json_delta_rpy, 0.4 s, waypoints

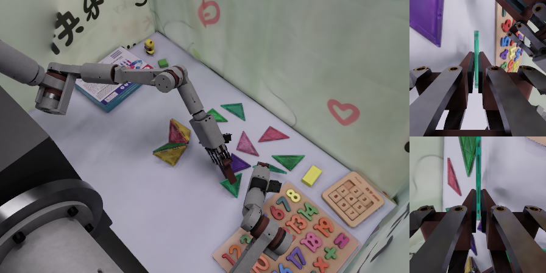R 478 -191 44, 66 31 -68, -62 -29 -73, 4. L 397 -145 44, -13 -72 -69, -13 -67 73, 5. Camera 55 -378 892, 39 37 -84, 68 -73 -1

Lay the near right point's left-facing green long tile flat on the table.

{"right": {"position": {"x": 0.1, "y": -1.4, "z": -0.9}, "rotation": {"roll": -0.1, "pitch": 0.3, "yaw": -0.2}, "grip": 0.51}, "left": {"grip": 0.58}}
